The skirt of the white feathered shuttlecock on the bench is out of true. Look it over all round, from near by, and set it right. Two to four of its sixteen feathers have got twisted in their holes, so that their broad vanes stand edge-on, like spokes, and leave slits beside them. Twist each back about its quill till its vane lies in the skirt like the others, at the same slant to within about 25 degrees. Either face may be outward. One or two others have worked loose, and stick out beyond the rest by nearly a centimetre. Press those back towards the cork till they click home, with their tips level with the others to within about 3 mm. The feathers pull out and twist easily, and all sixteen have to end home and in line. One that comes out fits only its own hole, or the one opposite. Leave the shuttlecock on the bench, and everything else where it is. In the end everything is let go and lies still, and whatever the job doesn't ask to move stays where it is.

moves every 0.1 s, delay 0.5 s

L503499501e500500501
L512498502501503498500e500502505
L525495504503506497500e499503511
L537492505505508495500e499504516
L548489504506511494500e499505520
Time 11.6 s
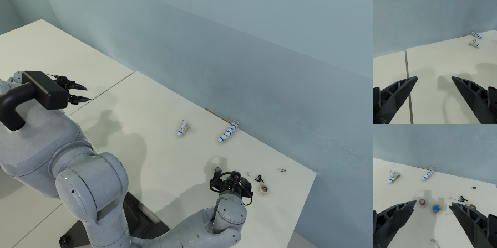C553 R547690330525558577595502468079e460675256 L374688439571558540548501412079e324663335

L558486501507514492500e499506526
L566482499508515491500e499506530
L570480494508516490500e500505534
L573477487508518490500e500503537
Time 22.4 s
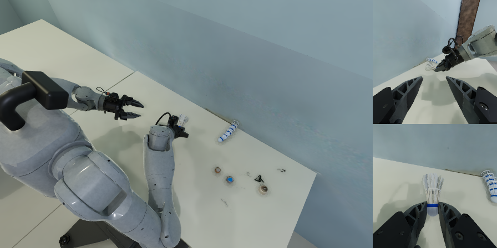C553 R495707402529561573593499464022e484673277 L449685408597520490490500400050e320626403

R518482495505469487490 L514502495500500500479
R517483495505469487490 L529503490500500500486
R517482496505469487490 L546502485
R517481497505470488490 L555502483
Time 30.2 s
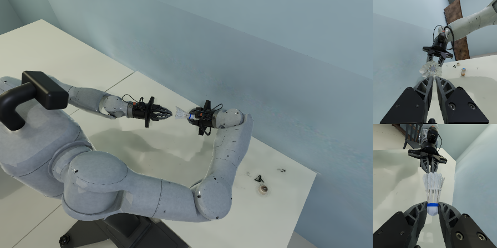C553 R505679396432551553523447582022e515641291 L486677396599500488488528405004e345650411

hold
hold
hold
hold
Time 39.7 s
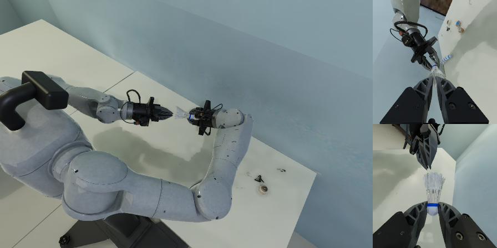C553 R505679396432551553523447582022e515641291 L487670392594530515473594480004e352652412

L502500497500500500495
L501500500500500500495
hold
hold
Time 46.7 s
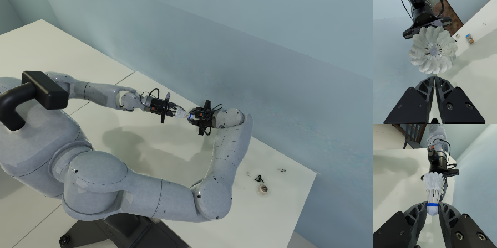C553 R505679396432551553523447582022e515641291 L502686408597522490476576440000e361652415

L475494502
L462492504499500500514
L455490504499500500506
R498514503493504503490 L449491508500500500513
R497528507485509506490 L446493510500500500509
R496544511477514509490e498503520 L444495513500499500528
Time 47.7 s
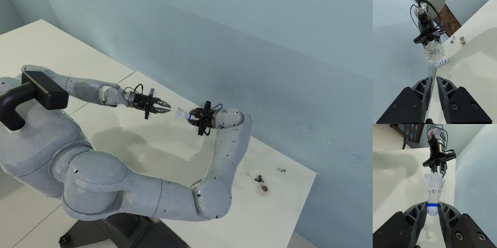C553 R505683397433553552528454584022e515642292 L480682411597523490476576440012e342642413

R498539504494504503490 L493501501
R500529501497502501490 L499500498
R500521500
R501514500
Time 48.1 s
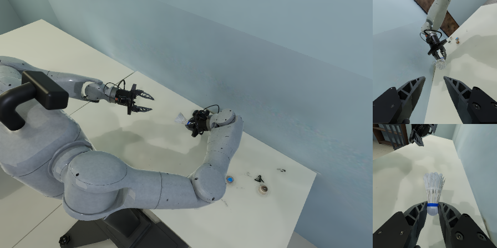C553 R503703402436562545551490585022e513644302 L460680416597522490476576440045e328630409

R501513500
R500508500
R500504500
hold
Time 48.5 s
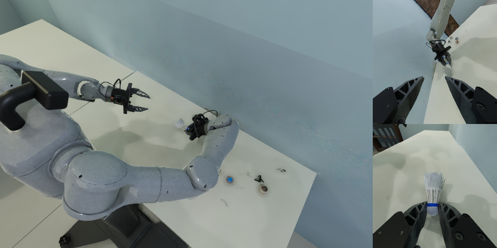C553 R502716403436564543556500583022e509648310 L457680417597522490476576440049e325627408

hold
hold
R501501500500500499514
R501501500500500499514
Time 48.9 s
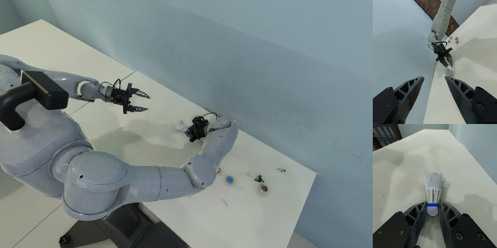C553 R502720403436564543556501583022e508649311 L457680417597522490476576440049e325627408

R500500500500500500511
hold
hold
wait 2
R506491496500500500514
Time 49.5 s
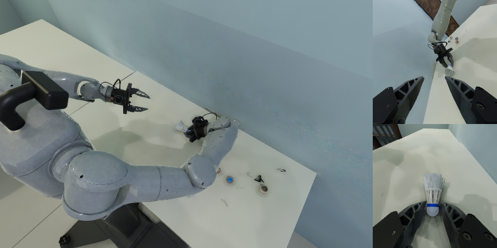C553 R503720403436564543556500583033e508649311 L456680417597522490476576440049e325627408

R512483492500500500514
R518468490501500500517
R519459490501500500510
R517460492501500499509
R514465493501500499505
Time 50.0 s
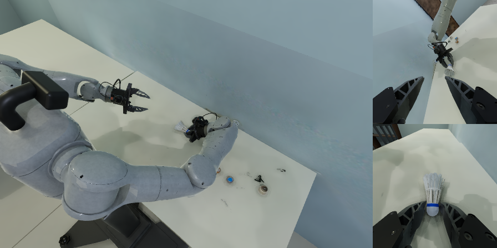C553 R503720403436564543556501583037e508649311 L456680417597522490476576440049e325627408

R507480497
R504492500e504492498
Re502495500
hold
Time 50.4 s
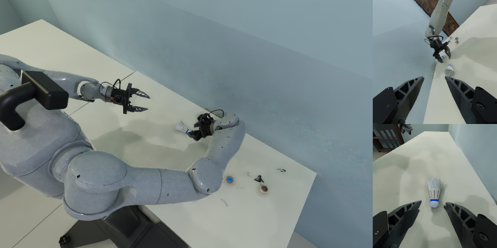C553 R509708398436564543556501583057e512645306 L456680417597522490476576440049e325627408

hold
hold
hold
hold
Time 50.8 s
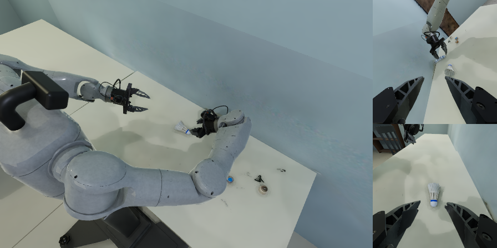C553 R511701397436563543556501583060e514642303 L456680417597522490476576440049e325627408

hold
hold
hold
hold
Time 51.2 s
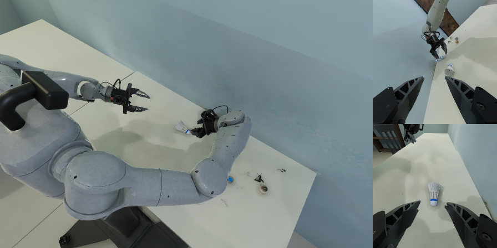C553 R511701397436564543556500583060e514641303 L456680417597522490476576440049e325627408

hold
hold
hold
hold
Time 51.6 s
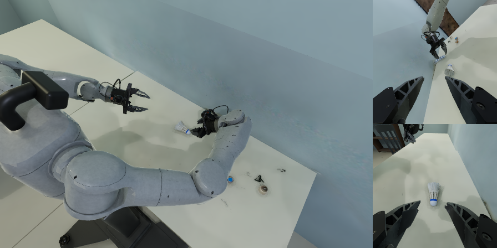C553 R512701397436564543556500583060e514641303 L456680417597522490476576440049e325627408

hold
hold
hold
hold
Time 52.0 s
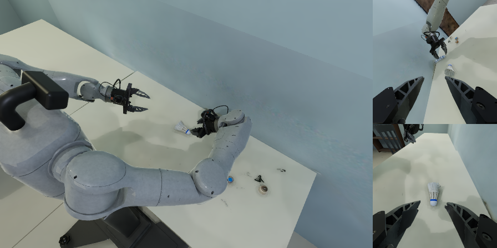C553 R511701397436564543556500583060e514641303 L456680417597522490476576440049e325627408

done
